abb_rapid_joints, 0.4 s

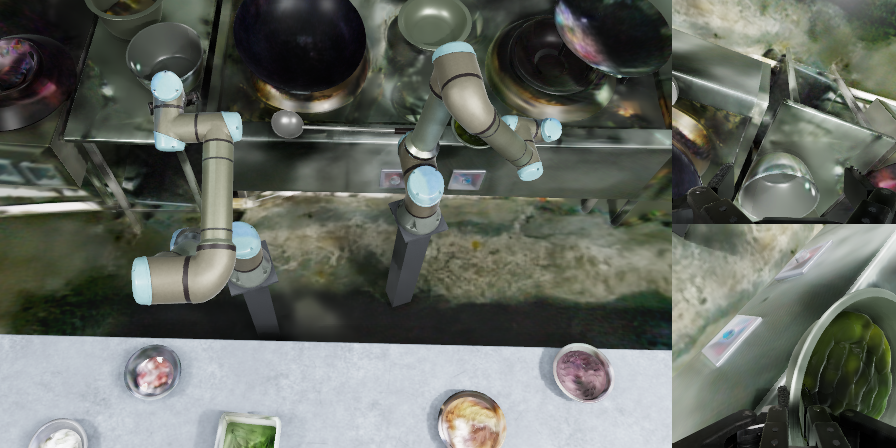R joints -12 -82 132 -122 -62 -42, 188 -682 50, 53 18 -83, 74 38 56, 12. L joints 73 -126 112 -104 -81 -14, 377 374 444, 50 2 -87, -1 100 2, 88. Camera -880 293 1920, 44 -15 -89, -32 -95 0
T_ROB_R: MoveAbsJ [-12.0,-81.6,131.8,-122.0,-61.7,-41.9], vmax, fine, tool0;
T_ROB_R: g_MoveTo 11.8;
T_ROB_L: MoveAbsJ [73.1,-126.4,111.6,-104.2,-81.2,-14.3], vmax, fine, tool0;
T_ROB_L: g_MoveTo 87.6;

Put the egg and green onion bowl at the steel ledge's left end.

T_ROB_R: MoveAbsJ [-12.0,-84.7,130.4,-117.5,-61.7,-41.9], vmax, fine, tool0;
T_ROB_R: g_MoveTo 0.0;
